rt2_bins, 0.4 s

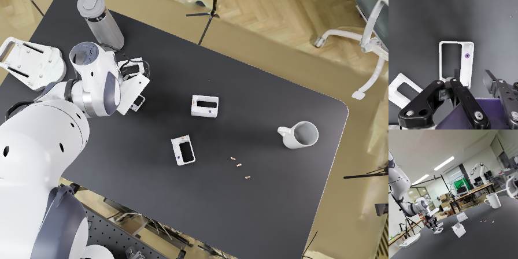R 541 205 58, 0 -1 -100, -99 11 0, 43. Camera 400 -163 964, 18 9 -98, 47 -88 0

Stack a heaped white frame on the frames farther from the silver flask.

0 128 128 116 128 128 128 127
